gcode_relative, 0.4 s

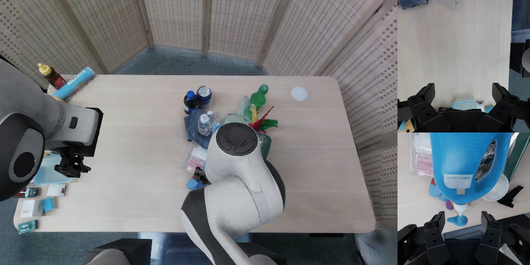R 275 -85 173, -12 2 -99, -24 -97 1, 55. L 332 243 308, 0 -1 -100, -100 2 0, 85. Camera 194 -30 839, 35 1 -94, 4 -100 1

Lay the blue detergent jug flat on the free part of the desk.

T1 G91 G1 X-1.0 Y0.2 Z-1.7 A0.0 B0.0 C0.0 S54.8
